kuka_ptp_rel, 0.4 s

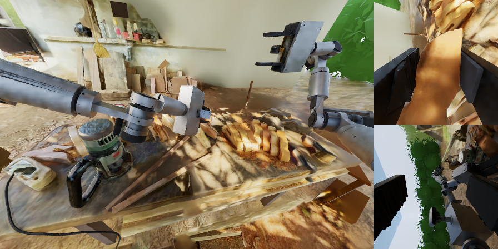R joints -2 30 109 -50 122 116 49, 658 -346 491, -5 100 -7, -8 -7 -99, 72. L joints -62 80 28 -90 -59 36 -13, 637 -170 256, 55 -67 -50, -51 20 -83, 40. Base. Head -10 37. Camera 252 -11 510, 78 -18 -60, -17 -98 7

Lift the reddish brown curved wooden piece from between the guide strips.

R: GRIP(72.0)
L: PTP_REL {A1 -0.30, A2 -0.30, A3 0.87, A4 -0.67, A5 1.07, A6 -0.35, A7 -0.58}
L: GRIP(28.9)
